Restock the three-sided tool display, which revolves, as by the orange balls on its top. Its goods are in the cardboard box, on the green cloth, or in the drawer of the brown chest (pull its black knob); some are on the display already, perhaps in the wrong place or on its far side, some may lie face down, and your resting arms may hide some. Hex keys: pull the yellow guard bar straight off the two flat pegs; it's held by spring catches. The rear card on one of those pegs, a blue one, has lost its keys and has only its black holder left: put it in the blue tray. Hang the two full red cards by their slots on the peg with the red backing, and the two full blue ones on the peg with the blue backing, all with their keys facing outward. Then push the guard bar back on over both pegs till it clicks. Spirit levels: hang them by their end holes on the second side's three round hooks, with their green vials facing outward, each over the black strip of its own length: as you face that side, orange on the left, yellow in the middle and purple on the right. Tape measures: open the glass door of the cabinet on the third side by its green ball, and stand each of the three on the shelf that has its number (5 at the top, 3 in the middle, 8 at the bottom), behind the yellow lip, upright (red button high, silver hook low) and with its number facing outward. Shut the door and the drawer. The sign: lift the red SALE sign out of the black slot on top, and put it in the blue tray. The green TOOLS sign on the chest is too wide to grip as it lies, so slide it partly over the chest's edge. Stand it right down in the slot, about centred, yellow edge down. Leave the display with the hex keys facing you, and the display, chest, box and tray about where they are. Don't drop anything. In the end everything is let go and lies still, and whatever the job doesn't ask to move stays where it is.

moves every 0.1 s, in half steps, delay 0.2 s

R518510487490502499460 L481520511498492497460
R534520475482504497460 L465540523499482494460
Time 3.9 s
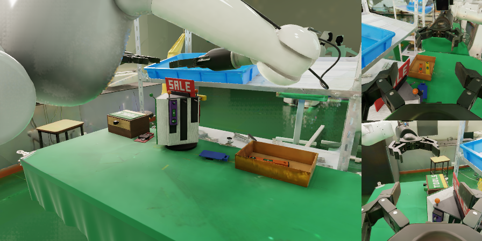C516 R498518484424515563564504577096e554504372 L482515494593511465466497406095e356510487

R544524472479506492460 L456554528495476496460
R543524470477504493475 L456550528495476496469
R543522470478504494486 L456552528495476496481
R525514483488504495495e511462487 L473530518496486498492
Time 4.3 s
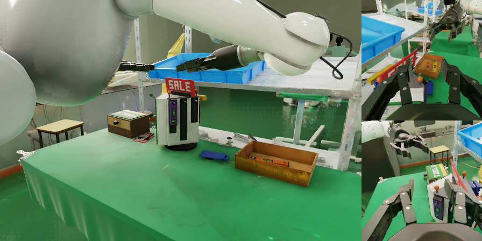C516 R506522479426526562566514573045e557498370 L473524499598507479479498402041e349513477

R526516480487504494500e510460482 L475530517497484499500e476498463
R538520473481506495500 L464538526499476498500e469500444
R544522472480506493500 L459552524496476500500
R541524471477506493500 L459548524497476499500
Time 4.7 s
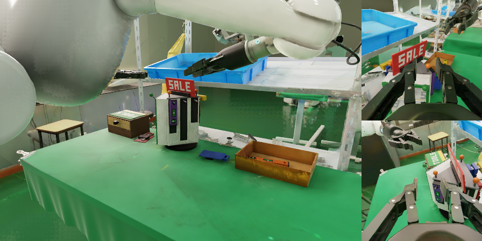C516 R512525474429536561570520569041e559491368 L467532504600505493494497400034e343514466

R543522470477508493500e508458490 L456550528498474501500
R541522471481508491500e506458490 L460548526497474502500
R542520473479508492500 L460546526497474502500
R543522470479508492500 L458548527498474501500
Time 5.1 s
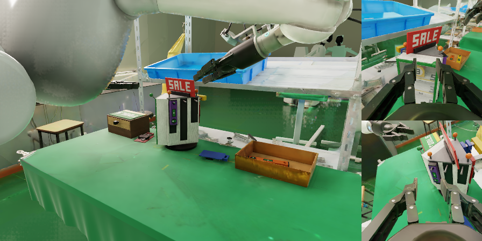C516 R521530468434549558574527561041e560484367 L458542509599506511511496401034e340516453

R539520472482508492500 L461544525498476501500
R539522472479508492500 L460546526498474504500
R543524470478508490500e506466506 L456548528498472504500
R538520473482508492500e505464504 L460546523498476504500
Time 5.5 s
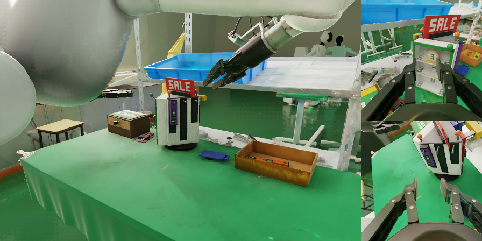C516 R529535462441561553579532551041e561479368 L450552514595508529529497404034e340519441

R540518474482510492500 L460546526498476504500
R543522470479510492500 L454548529497474506500
R539520472479508492500 L459548524496476505500
R539518472481508491500 L460546523498476504500
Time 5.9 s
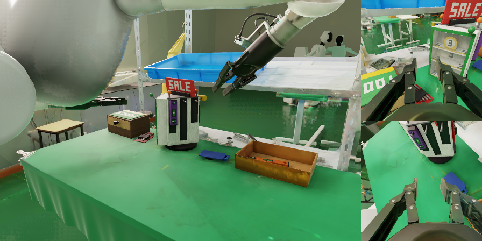C516 R537539456448572546584535542041e562472369 L441562520588512545546496411034e343521430

R540520474481510491500 L455550526497474506500
R537520476482510492500 L457548525497476506500
R536520474481508491500 L459546524497476506500
R538520473481508491500 L457550525497476506500
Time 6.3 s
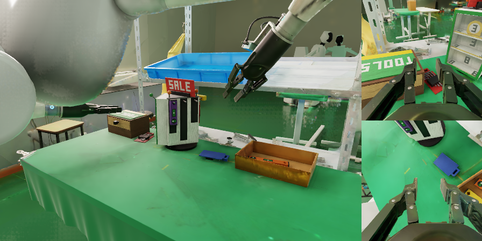C516 R545544451455581539589535530041e563465371 L432571525579516559560497420034e347524421

R536516474482508492500 L459546522497478506500
R521510485488506495500 L476528514498486504500
R517508490493504495500 L482520513499488503500
R519510489491504493500 L479522515499488503500
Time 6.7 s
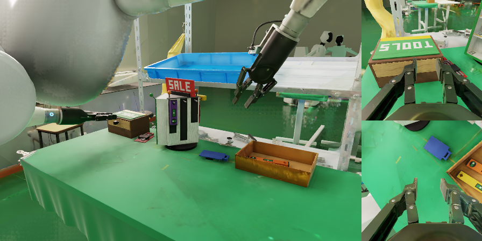C516 R551547446461587531592533521041e563460374 L425579529569520570571498430034e352526415

R518510487491504496500 L479522512497488502500
R513508490494502497500e498476508 L483518510498490504500
R511504491494502497500e496476505 L488514507499494503500
R510502497 L488514507499494503500e497498502
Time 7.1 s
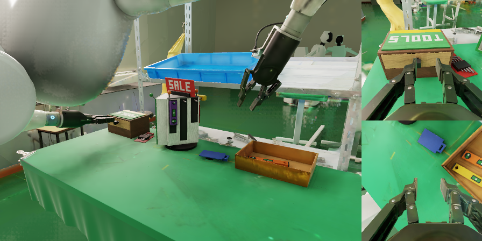C516 R555549443465590527594532516041e563458376 L421583531563523574577499436034e355527413

R508502498496502498500 L488510507e496496500
R509504495496504498500 L490510503497494499500
R509504495496502498500 L490512506498494501500
R509504495e496478505 L494508506
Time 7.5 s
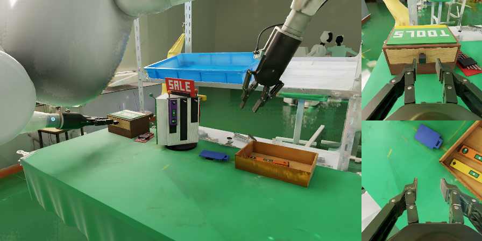C516 R557550442467591525594531514041e562455377 L419586532560524577579500439034e355528412

R505502497e496478505 L494504506
R502498503 L497502502
hold
hold
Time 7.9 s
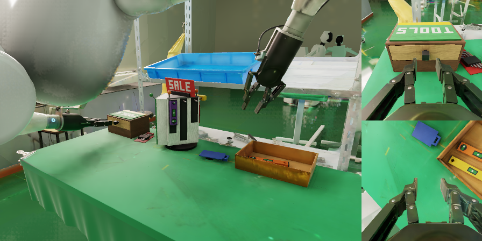C516 R558550441467592524594530513041e562453377 L418587533559525577580500440034e356528412

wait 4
L511504515501498502500
L518508527
L521508525
L510506513
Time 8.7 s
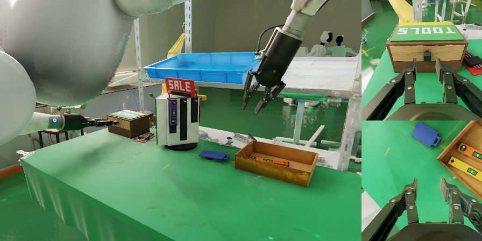C516 R558550441468592524594530513041e562453377 L420588536558524578580501440034e357529413

L508506509
L510508513501498502500
L510506513
L510506508e494500513
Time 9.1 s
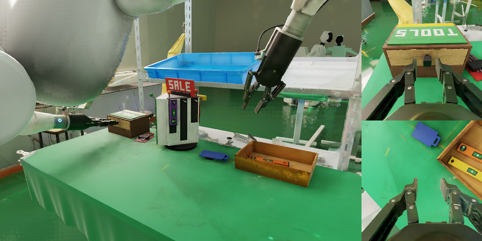C516 R558550442468592524594530513041e562453377 L422588539557524578581502441034e358531415

L508506509e490500515
L507506512
L506506510
L503504505500500500475
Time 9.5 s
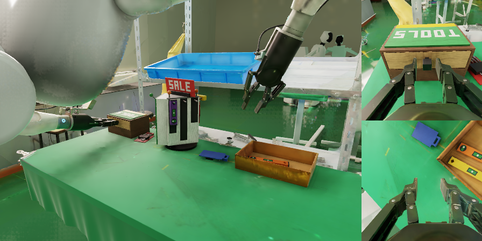C516 R558550442468592524594530513041e562453377 L424589541557524579581502441034e358532417

L501504502500500500475
L502502499500500500484
L498500501500500500493
L497500502500500500493
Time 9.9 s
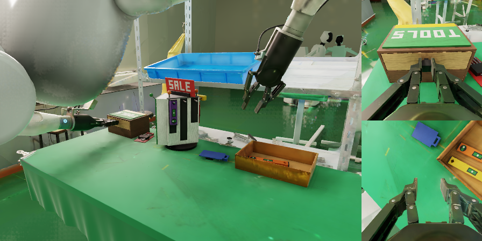C516 R558550442468592524594530513041e562453377 L425590541557524578581502441016e359533418

L497502502500498500493
hold
hold
hold
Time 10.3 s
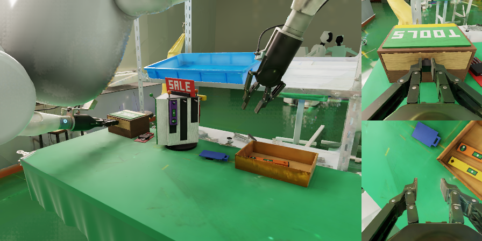C516 R558550442468592524594530513041e562453377 L425590541557524579581502441016e359533418

hold
L488500488
L478500474
L466500457
L462500451
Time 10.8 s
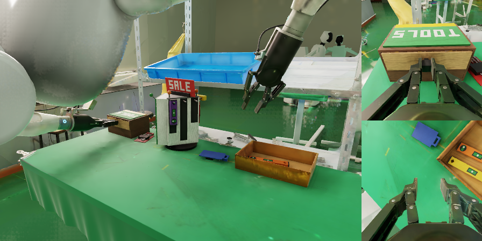C516 R558550442468592524594530513041e562453377 L423590539557524579581502441016e359532416

L475500469
L478502474e482482490
L474502467e480480489
L474500467
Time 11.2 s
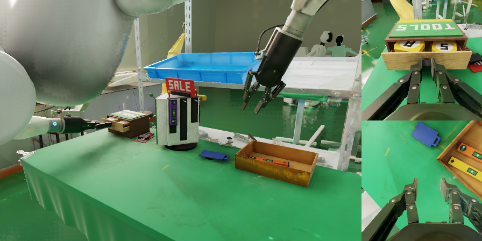C516 R558550442468592524594530513041e562453377 L417590532557523579581502441016e357529412

L484502481
L488502484
L484502481
L484502481
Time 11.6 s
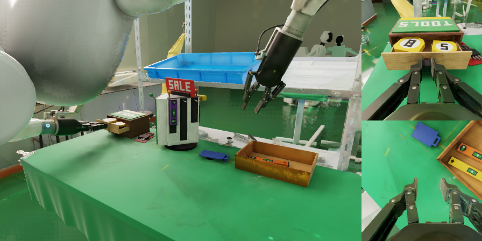C516 R558550442468592524594530513041e562453377 L414590527557523579581502441016e355526410

L488502484
L489502485e487488498
L489502485e486488499
L489502485
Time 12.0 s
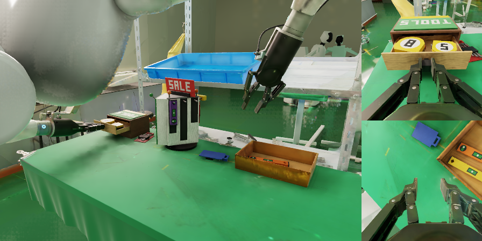C516 R558550442468592524594530513041e562453377 L412590524557523579581502441016e354525409

L490502487
L493502492
L497502495
L498502497
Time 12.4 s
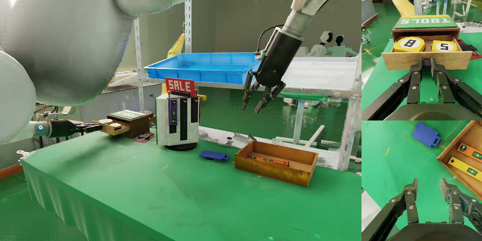C516 R558550442468592524594530513041e562453377 L410590522557523579581501441016e353524409

L498502497
L498502497
L498502497
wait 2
L499502498498502501518
L499502498498502501518
L502498499500500500513
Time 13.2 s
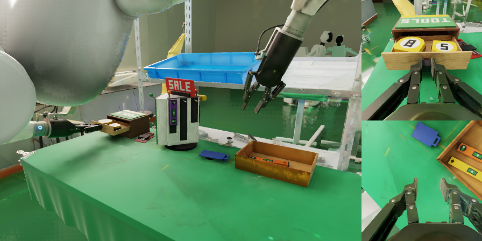C516 R558550442468592524594530513041e562453377 L410590522557524579581501441019e353524409

L507494500
L504496500
hold
hold
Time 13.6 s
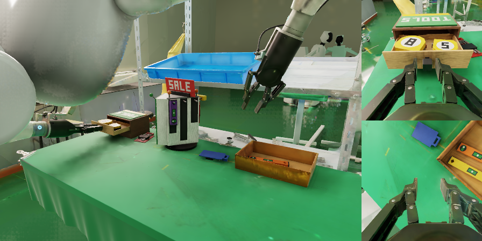C516 R558550442468592524594530513041e562454376 L410590522556524579581502441032e352523408

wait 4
R487504510507498505500 L489496485
R474510520517496509500 L479492473
R461516525525496515500 L468488461
R453516530531494517500 L463484452
R449518532533496518500 L477490469
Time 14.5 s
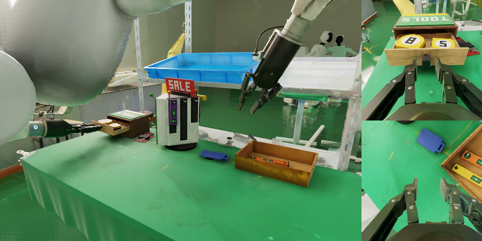C516 R553552446461586533592534520041e562457372 L406588517557524579581501441032e351521406

R450516534535496517500 L493496492
R452518533534498515500 Le492496510
R451516535533500513500 Le490496511
R450518534535502512500
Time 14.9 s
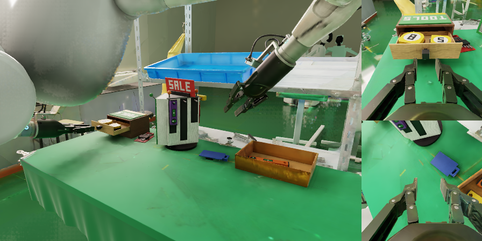C516 R541555453450570551587536535041e561466364 L404587513557524579581502441032e350518404

R451518535535502512500
R450520534534504510500
R449518539535506508500
R445520537535508508500
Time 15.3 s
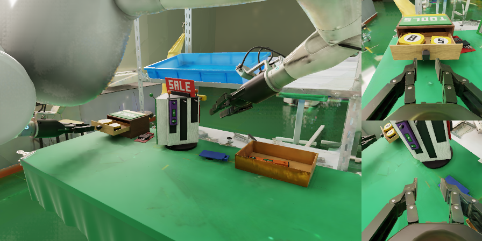C516 R531559461446551567584530545041e560474360 L403587513557524579581501441032e349518405

R444520540534510506500
R465514523517508506500 Le490496511
R466512525516508504500 Le488496512
R458514536529510497500
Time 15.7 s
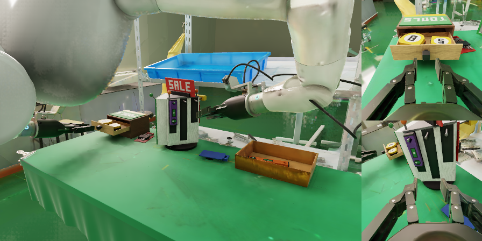C516 R520563468448533579585523547041e559485361 L404587513557524579581502441032e349518405

R456516524517508502500
R461512525516512500500
R464512533522514494500
R452520526516512500500
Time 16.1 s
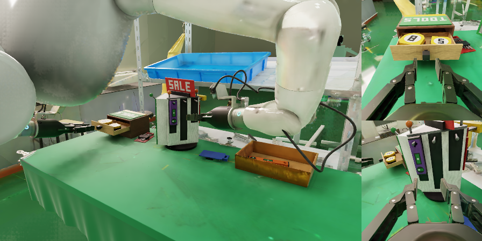C516 R513564475455520587589510544041e555496362 L403587513557524579581501441032e348517406

R467510524513512499500
R473508518510510497500
R479508515507508496500
R484506512506506499500 Le492498510
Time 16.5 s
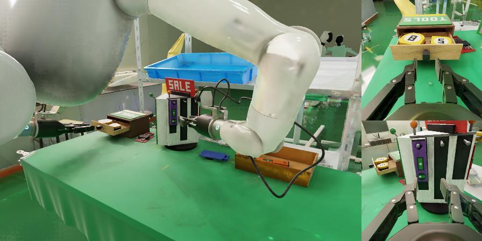C516 R505567480462512592593504538041e550507362 L403587513557524579581501441032e347517407

R487506510504504500500 Le490496511
R491504508503504498500
R491504508503506498500
R488506507503506498500
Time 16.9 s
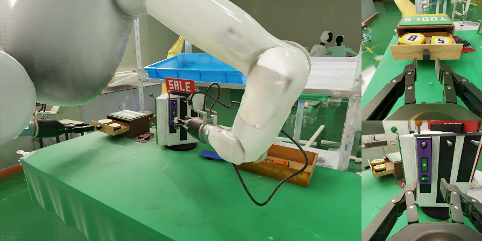C516 R502568482466509593594501535041e546512362 L403587513557524579581501441032e347517407

R488504507
R496502505502502499500
Re490508494
hold
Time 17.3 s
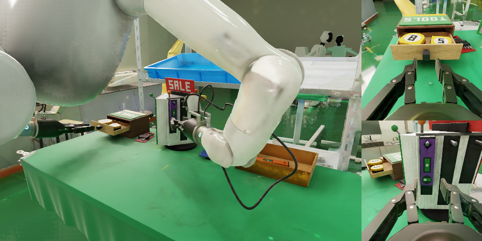C516 R500569484468508594595499532041e544515361 L403587513557524579581501441032e346516407

hold
hold
hold
hold
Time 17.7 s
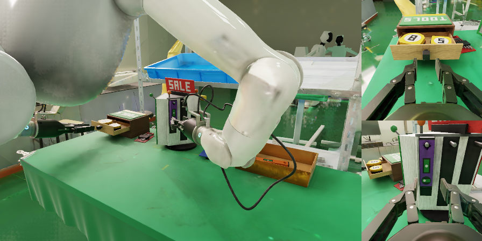C516 R500569483468508595595499532041e543516361 L403587513557524579581501441032e346516407

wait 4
R492500514
R485498530499502503500
R486492536
R490494531500502500500
R495496526
R495496519
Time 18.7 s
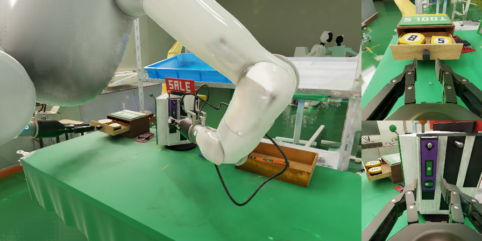C516 R497569489469508595595499531041e542518363 L403587513557524579581501441032e346516407

R497496515
R497496515
R497496518
R497496518
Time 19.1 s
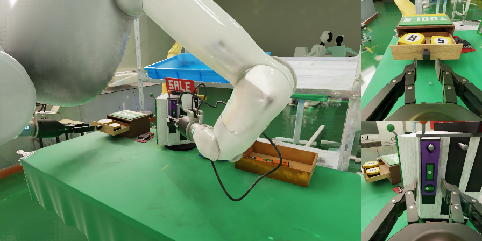C516 R496569492469509595595499531041e542519364 L403587513557524579581501441032e346516407

R496496516
R499496510501502502475
R500496504501502502475
R501498502500500500484
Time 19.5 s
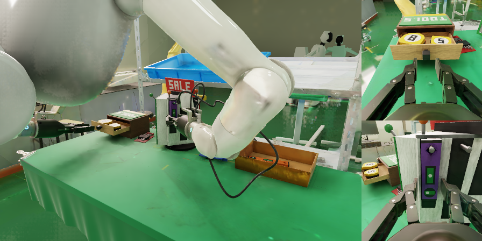C516 R495569495470508595595499530036e542519365 L403587513557524579581501441032e346516407

R500498500500500500489
R500498500500500500489
R502498499500500500489
hold
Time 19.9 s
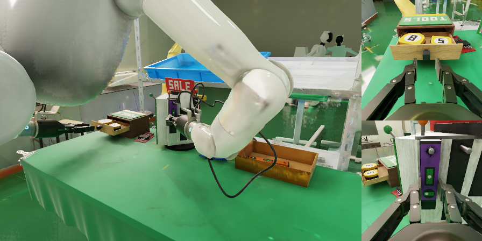C516 R495569495470508595595500530028e541520365 L403587513557524579581501441032e346516407

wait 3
R500498500
R500494500
R505496485
R511498471
R512502461
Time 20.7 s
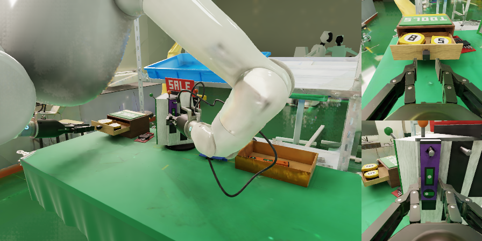C516 R496568494470508595595500530028e542519364 L403587513557524579581501441032e346516407

R513500460
R537500472
R561500485
R546498496
